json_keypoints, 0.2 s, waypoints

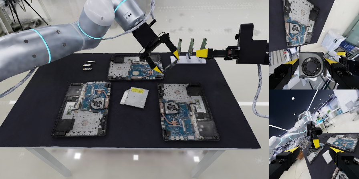R 546 -220 353, 40 88 -26, 66 -47 -58, 84. L 574 -119 297, -56 -60 -57, 23 -78 59, 69. Camera 110 11 679, 67 0 -74, -4 -100 -3
{"right": {"points": [498.1, -325.9, 383.4, 511.7, -195.9, 382.8, 580.3, -244.6, 322.4]}, "left": {"points": [640.9, -47.3, 365.8, 584.1, -153.9, 323.3, 563.9, -84.7, 270.6]}}

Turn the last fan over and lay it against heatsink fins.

{"right": {"points": [491.5, -327.3, 373.2, 511.1, -198.1, 381.4, 576.8, -246.3, 315.9]}, "left": {"points": [653.1, -61.5, 365.5, 590.5, -157.5, 322.1, 576.0, -121.8, 291.8]}}
